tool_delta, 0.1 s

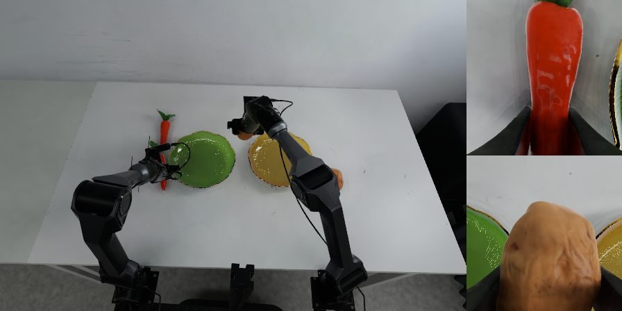R 56 804 598, -13 94 32, 99 11 8, 57. L -247 918 482, -8 91 40, 96 -4 29, 24. Camera 935, 1 85 53, 100 -2 0

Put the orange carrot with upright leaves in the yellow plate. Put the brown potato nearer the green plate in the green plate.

R488461506507499487459 L500500500500500500476
